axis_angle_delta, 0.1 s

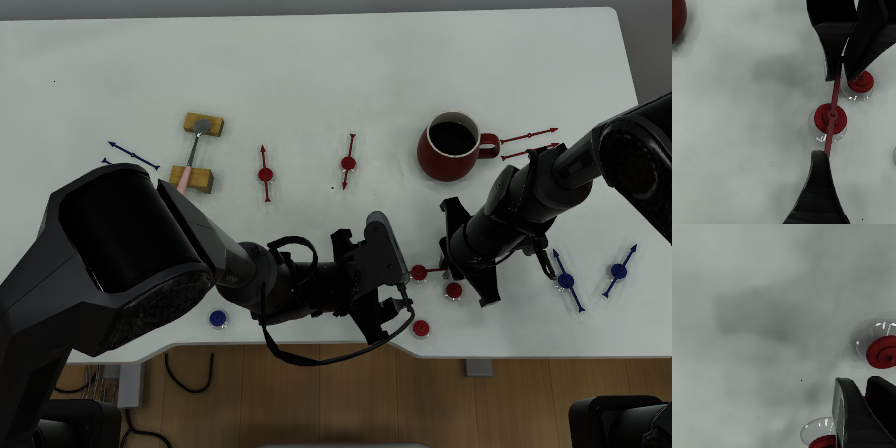R 233 -153 47, -4 18 -98, -96 -29 -1, 9. L 203 -70 86, 21 -67 -71, -95 -30 0, 51. Camera -1 5 855, 35 0 -94, -2 -100 -1

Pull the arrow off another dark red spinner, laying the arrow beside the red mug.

right position: -0.6 -0.3 -0.2; rotation: -0.55 0.79 0.28 1.0; gripper: 0.0
left position: -0.3 -0.5 -0.3; rotation: -0.47 0.20 -0.86 0.6; gripper: 5.2
